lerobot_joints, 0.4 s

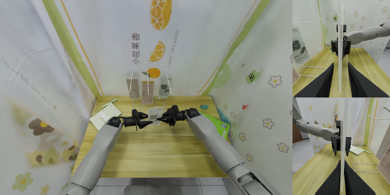R joints -12 -23 26 76 -25 12 78, 501 -19 175, -11 99 0, 99 11 1, 7. L joints 3 21 -19 -85 21 -10 68, 494 31 177, 11 -99 1, -99 -11 -2, 37. Torso joints -213. Base. Head 0 53. Camera 161 60 828, 61 -1 -79, -1 -100 0
{"right_j1.pos": -12.0, "right_j2.pos": -22.6, "right_j3.pos": 26.4, "right_j4.pos": 76.3, "right_j5.pos": -25.5, "right_j6.pos": 12.0, "right_j7.pos": 77.9, "right_grip.pos": 8, "left_j1.pos": 2.6, "left_j2.pos": 21.0, "left_j3.pos": -18.8, "left_j4.pos": -84.7, "left_j5.pos": 20.6, "left_j6.pos": -10.3, "left_j7.pos": 67.8, "left_grip.pos": 42, "t1.pos": -213.4, "forward.pos": 0.0, "left.pos": 0.0, "turn_left.pos": 0.0, "pan.pos": 0.0, "tilt.pos": 53.1}

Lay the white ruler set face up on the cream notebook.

{"right_j1.pos": -12.0, "right_j2.pos": -22.6, "right_j3.pos": 26.4, "right_j4.pos": 76.3, "right_j5.pos": -25.5, "right_j6.pos": 12.0, "right_j7.pos": 78.0, "right_grip.pos": 0, "left_j1.pos": 2.7, "left_j2.pos": 21.0, "left_j3.pos": -18.8, "left_j4.pos": -84.6, "left_j5.pos": 20.6, "left_j6.pos": -10.1, "left_j7.pos": 67.7, "left_grip.pos": 0, "t1.pos": -213.4, "forward.pos": 0.0, "left.pos": 0.0, "turn_left.pos": 0.0, "pan.pos": 0.0, "tilt.pos": 53.1}
